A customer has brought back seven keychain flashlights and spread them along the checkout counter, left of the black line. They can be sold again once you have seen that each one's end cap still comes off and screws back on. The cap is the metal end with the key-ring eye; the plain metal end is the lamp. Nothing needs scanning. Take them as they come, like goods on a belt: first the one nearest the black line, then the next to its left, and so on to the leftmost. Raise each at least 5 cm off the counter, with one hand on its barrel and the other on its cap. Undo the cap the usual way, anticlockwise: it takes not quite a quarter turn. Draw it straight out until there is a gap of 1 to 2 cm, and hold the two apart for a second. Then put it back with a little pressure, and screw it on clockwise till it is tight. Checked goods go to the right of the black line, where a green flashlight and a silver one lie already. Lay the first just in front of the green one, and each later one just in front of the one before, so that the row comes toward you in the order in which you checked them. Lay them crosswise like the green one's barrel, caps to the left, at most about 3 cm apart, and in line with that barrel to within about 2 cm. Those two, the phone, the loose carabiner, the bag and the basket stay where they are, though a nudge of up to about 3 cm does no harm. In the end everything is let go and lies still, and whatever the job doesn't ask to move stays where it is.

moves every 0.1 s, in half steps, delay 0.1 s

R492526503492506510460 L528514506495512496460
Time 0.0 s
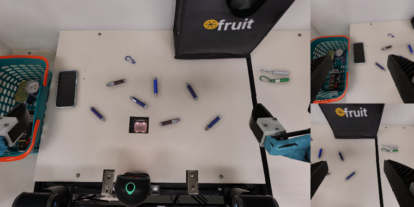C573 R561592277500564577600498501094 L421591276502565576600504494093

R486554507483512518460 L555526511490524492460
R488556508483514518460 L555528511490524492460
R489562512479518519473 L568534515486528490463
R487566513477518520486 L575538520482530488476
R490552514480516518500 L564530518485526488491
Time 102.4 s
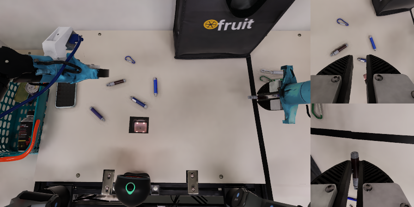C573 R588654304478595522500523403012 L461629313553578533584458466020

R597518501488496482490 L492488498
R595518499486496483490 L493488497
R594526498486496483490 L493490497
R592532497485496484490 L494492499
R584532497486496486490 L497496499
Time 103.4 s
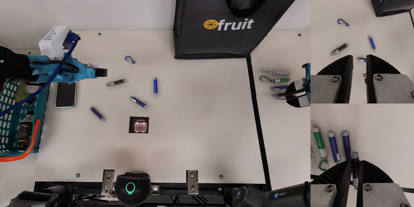C573 R615662307494599510508510401012 L460627312553578534584458467020

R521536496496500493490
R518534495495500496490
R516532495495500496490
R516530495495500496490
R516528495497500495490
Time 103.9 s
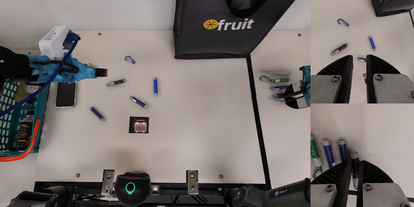C573 R617667307496600508509509401012 L460627312553578534584458467020

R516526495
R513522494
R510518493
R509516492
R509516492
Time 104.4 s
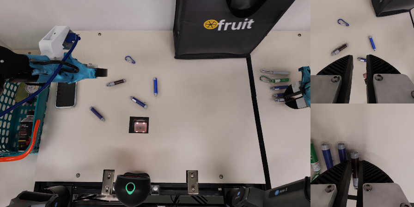C573 R618669307497600508509509401012 L460627312553578534584458467020

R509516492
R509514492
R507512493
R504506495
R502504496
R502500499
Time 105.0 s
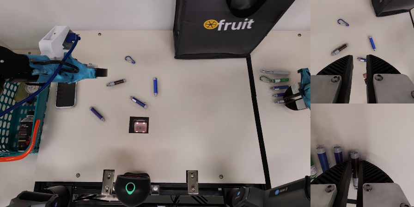C573 R619670306498600507510507401012 L460627312553578534584458467020

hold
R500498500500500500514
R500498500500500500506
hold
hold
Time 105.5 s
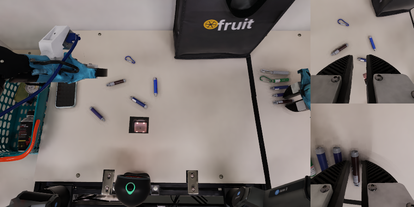C573 R619671306498600507509507401019 L460627312553578534584458467020

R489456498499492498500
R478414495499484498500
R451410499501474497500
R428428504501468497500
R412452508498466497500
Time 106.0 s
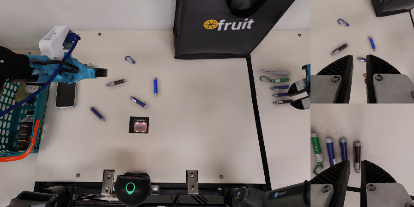C573 R616661306499600507517507402018 L460627312553578534584458467020

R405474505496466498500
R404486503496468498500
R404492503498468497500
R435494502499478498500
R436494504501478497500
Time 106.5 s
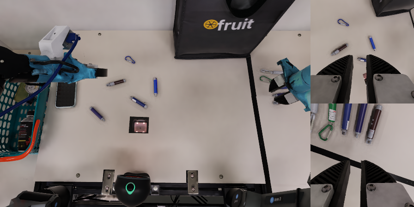C573 R598657308500600505538505408018 L460627312553578534584458467020

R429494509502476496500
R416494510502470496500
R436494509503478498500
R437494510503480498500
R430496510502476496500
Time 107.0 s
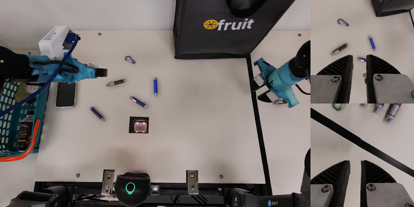C573 R584657309500600505553504415018 L460627312553578534584458467020

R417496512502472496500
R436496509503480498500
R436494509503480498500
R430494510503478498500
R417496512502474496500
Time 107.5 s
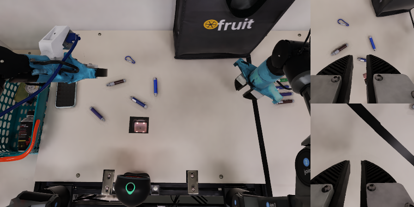C573 R570657311501600505566503425018 L460627312553578534584458467020

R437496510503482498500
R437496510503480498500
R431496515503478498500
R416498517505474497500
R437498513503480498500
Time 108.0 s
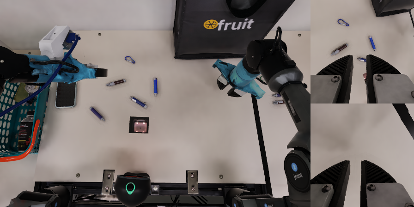C573 R556657312502600506577502437018 L460627312553578534584458467020

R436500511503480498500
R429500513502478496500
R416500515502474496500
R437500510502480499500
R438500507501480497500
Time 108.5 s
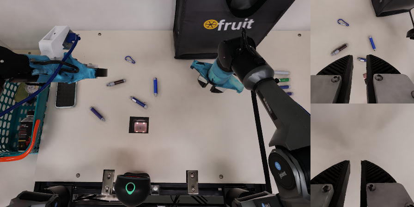C573 R541657314503600509587502450018 L460627312553578534584458467020

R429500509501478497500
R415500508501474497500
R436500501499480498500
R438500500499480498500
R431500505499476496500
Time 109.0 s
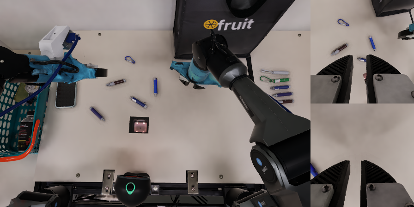C573 R527657317502599511593502463018 L460627312553578534584458467020

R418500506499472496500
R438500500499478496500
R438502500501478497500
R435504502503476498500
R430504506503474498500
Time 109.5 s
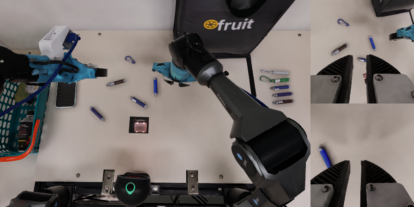C573 R513658319502599513597501477018 L460627312553578534584458467020

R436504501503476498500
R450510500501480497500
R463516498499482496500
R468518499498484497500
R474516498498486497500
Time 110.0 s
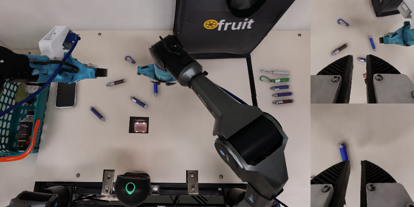C573 R502661320501599515600500491018 L460627312553578534584458467020

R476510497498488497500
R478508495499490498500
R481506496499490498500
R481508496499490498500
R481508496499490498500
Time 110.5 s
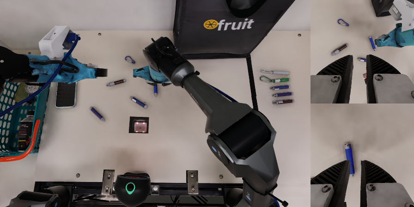C573 R499664320501599514600499497018 L460627312553578534584458467020

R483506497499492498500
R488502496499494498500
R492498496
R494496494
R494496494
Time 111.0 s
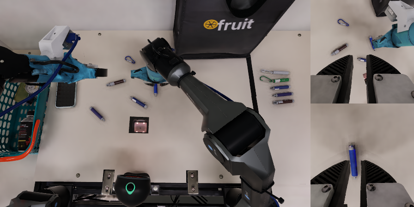C573 R497665320501599514600499499018 L460627312553578534584458467020

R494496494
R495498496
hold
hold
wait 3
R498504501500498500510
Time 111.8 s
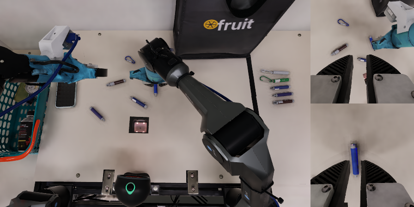C573 R497665320502599513600498500018 L460627312553578534584458467020

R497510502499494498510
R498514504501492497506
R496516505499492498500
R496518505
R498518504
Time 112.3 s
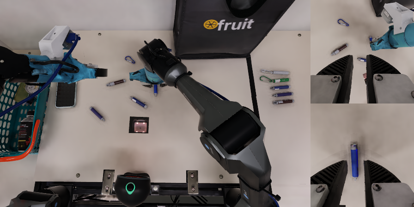C573 R496668320503599512600497505027 L460627312553578534584458467020

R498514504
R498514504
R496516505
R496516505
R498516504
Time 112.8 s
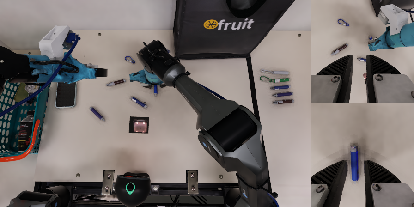C573 R496670320503599512600496505027 L460627312553578534584458467020

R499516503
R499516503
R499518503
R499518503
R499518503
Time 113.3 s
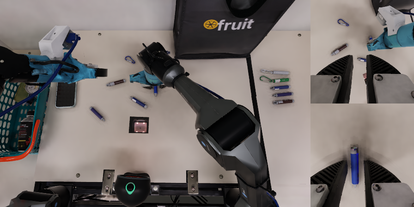C573 R496672320503599512600496506027 L460627312553578534584458467020

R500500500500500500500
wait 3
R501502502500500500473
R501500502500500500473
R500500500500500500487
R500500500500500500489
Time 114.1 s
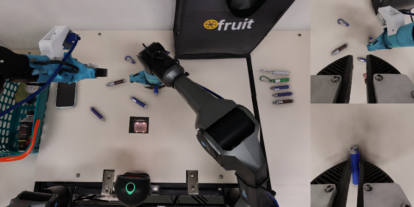C573 R496672320503599512600496506013 L460627312553578534584458467020

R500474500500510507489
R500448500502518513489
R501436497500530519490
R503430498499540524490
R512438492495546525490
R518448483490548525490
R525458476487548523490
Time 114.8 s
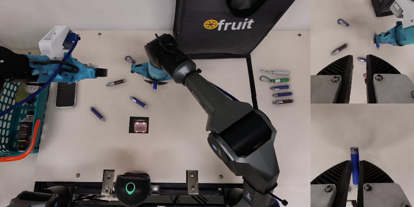C573 R496661321493599512599508485012 L460627312553578534584458467020

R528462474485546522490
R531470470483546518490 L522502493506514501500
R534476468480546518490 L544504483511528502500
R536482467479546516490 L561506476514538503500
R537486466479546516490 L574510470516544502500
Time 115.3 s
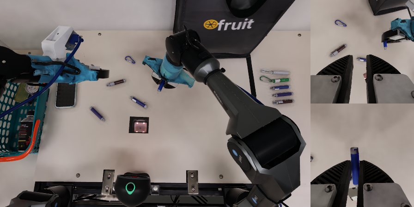C573 R503656317485599506588516455012 L463627311554578532582460459020

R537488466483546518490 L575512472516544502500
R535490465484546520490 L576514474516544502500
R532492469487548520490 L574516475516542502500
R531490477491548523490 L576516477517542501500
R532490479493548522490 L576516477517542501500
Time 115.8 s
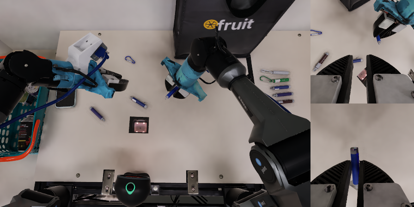C573 R512656309476597499568516429013 L477628305562575523565468431020

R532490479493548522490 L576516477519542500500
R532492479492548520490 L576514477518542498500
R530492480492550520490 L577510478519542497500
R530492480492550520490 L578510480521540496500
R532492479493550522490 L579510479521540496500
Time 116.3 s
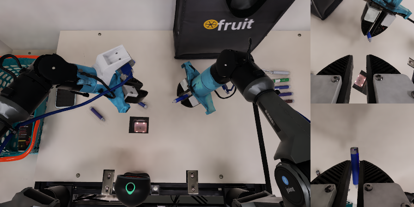C573 R520656303465594501541516410013 L492630298567573512540477411020

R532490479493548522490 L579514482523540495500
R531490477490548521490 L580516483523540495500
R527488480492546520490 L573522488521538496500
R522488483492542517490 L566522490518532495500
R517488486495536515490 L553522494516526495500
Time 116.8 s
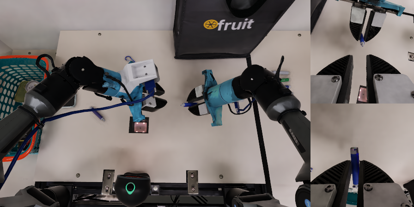C573 R527655298456589507511512401013 L506634294571570502513490401020

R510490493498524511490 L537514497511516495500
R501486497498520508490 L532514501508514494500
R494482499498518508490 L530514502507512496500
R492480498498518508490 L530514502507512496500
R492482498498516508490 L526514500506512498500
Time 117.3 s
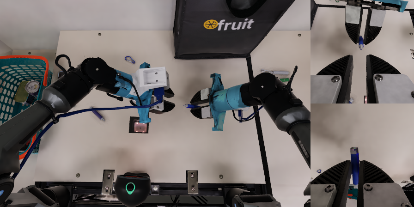C573 R529653296452587510497510401013 L512637293573569498500497400020

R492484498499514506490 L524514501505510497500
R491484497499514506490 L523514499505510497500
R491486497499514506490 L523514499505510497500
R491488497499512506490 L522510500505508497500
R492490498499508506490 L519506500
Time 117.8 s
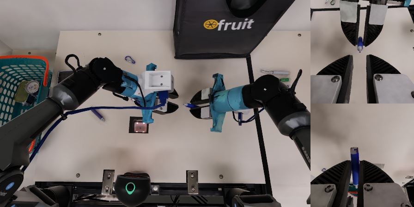C573 R528651295451586513490509401013 L514639293573568495493501400020

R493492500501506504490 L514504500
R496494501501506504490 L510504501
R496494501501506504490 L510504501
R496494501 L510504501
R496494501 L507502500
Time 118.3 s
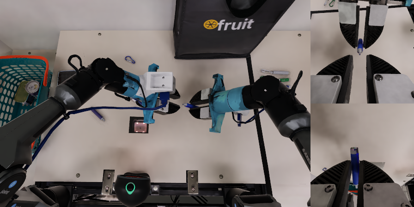C573 R528651295450586513488508401013 L516640293573568495491502400020

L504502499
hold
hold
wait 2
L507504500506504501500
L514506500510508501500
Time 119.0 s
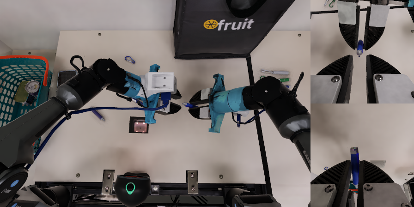C573 R527650295450585514486508401013 L517640293574567495491502400020

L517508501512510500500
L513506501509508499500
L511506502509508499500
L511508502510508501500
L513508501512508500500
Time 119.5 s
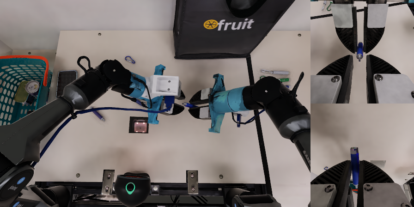C573 R527650295450585514486508401013 L519642293574567495485508401020

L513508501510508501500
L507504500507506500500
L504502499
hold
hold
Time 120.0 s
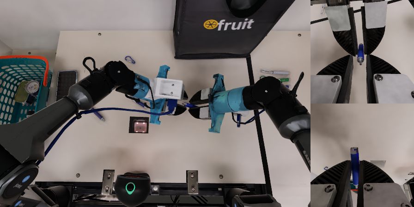C573 R527650295450585514486508401013 L521643293573568495481514403020

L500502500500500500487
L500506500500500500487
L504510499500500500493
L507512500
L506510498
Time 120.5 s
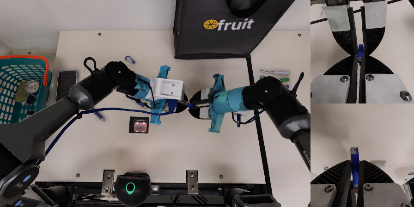C573 R527650295450585515486508401013 L522644293574567495481514403005

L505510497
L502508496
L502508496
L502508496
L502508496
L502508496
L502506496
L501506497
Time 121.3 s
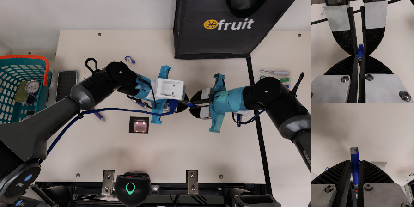C573 R528651296451586515485509401013 L522644293574567496481515403004

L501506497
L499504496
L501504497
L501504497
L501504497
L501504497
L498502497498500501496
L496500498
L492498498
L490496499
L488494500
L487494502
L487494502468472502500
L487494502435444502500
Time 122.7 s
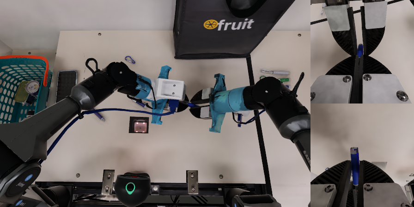C573 R528651296451586515485509402013 L522644293574567496482513402001

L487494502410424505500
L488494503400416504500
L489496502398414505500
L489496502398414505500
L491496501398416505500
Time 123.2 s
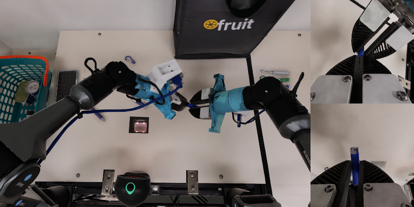C573 R528650295450585514486508401013 L522643293575566494534455417001

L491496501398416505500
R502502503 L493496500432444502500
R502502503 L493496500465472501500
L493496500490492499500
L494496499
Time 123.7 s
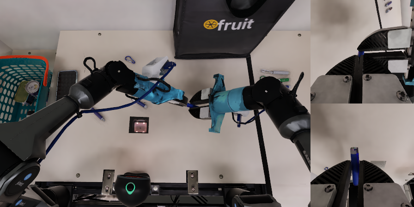C573 R527650295450585514486508401013 L522643294575565494561427470001

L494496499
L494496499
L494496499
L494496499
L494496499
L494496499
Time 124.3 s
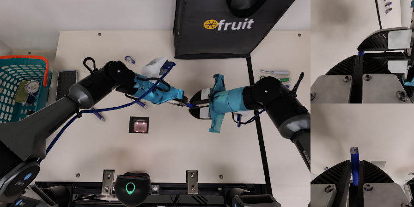C573 R527650295450585514486508401013 L522643294576565494561426471001

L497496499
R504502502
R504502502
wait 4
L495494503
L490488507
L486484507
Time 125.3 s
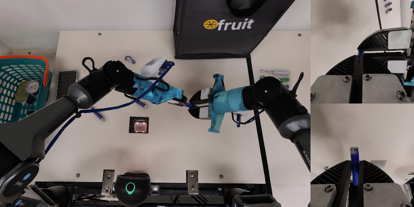C573 R527650295449585514486508401013 L521643294576565494561426472001

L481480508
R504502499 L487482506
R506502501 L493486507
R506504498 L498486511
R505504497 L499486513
